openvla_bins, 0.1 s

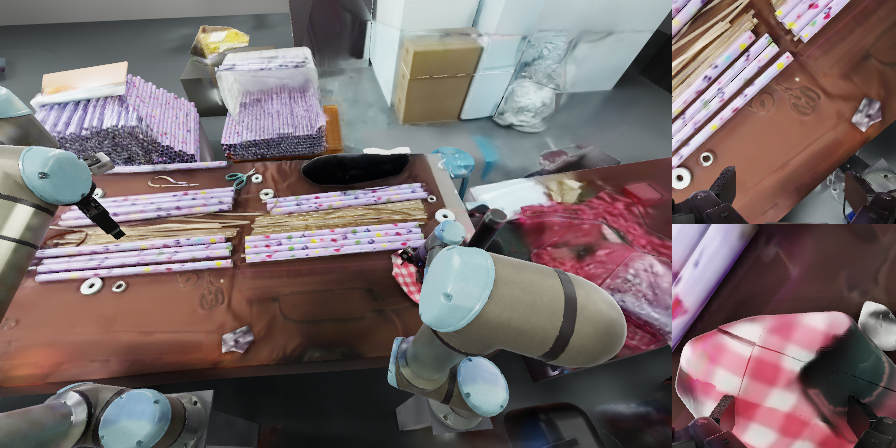R 277 178 1040, -11 50 86, 69 66 -30, 88. L -532 9 678, 1 62 79, 79 48 -39, 87. Camera 955, -1 -62 -79

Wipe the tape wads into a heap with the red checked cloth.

142 127 128 129 131 132 255 128 128 128 128 128 128 254
